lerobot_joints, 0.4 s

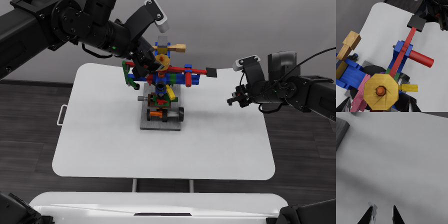R joints 6 90 52 -18 -13 -14, 378 -231 139, 49 28 -82, 40 -91 -7, 17. L joints -29 96 92 -45 24 28, 364 22 308, 29 -65 -70, -91 -42 1, 58. Camera 0 -1 700, 48 -2 -88, 1 -100 3
{"right_j1.pos": 5.6, "right_j2.pos": 90.2, "right_j3.pos": 51.8, "right_j4.pos": -17.8, "right_j5.pos": -13.2, "right_j6.pos": -13.7, "right_grip.pos": 20, "left_j1.pos": -28.6, "left_j2.pos": 96.3, "left_j3.pos": 92.3, "left_j4.pos": -44.9, "left_j5.pos": 24.2, "left_j6.pos": 27.8, "left_grip.pos": 66}

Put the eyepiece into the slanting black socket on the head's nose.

{"right_j1.pos": 8.6, "right_j2.pos": 101.8, "right_j3.pos": 54.1, "right_j4.pos": -2.5, "right_j5.pos": -19.8, "right_j6.pos": -17.0, "right_grip.pos": 34, "left_j1.pos": -25.7, "left_j2.pos": 93.3, "left_j3.pos": 92.3, "left_j4.pos": -50.0, "left_j5.pos": 25.6, "left_j6.pos": 30.2, "left_grip.pos": 68}
